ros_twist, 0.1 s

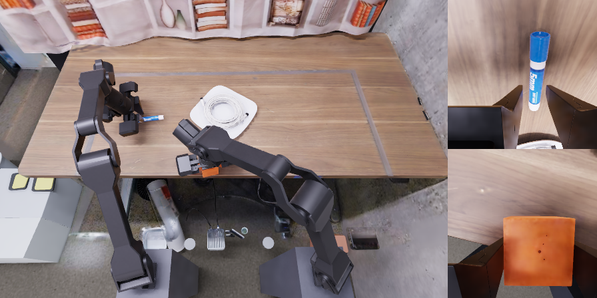R 322 76 38, 25 6 -97, 23 -97 -1, 50. L 512 320 47, 22 -28 -93, 97 10 20, 23. Camera -23 29 775, 48 -1 -88, -1 -100 0

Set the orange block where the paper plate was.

right_twist: {linear: {x: -0.004, y: 0.000, z: 0.044}, angular: {x: 0.00, y: 0.00, z: 0.00}}
right_gripper: {position: 0.045}
left_twist: {linear: {x: 0.000, y: 0.000, z: 0.000}, angular: {x: 0.00, y: 0.00, z: 0.00}}
left_gripper: {position: 0.023}
